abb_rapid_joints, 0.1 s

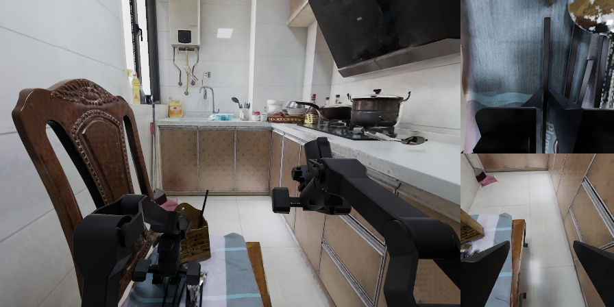R joints -1 71 75 -44 0 1, 357 -205 277, 76 0 -65, -2 -100 -2, 86. L joints -7 108 69 -45 -9 -10, 352 185 17, 12 15 -98, 8 -99 -14, 4. Camera -217 -6 555, 98 0 -21, 0 -100 0
T_ROB_R: MoveAbsJ [-1.0,70.9,74.8,-44.3,-0.4,0.9], vmax, fine, tool0;
T_ROB_R: g_MoveTo 86.0;
T_ROB_L: MoveAbsJ [-6.7,107.5,68.7,-45.5,-9.4,-10.3], vmax, fine, tool0;
T_ROB_L: g_MoveTo 4.4;

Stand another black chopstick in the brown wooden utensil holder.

T_ROB_L: MoveAbsJ [-7.6,101.6,68.6,-48.9,-9.6,-10.5], vmax, fine, tool0;
T_ROB_L: g_MoveTo 0.0;
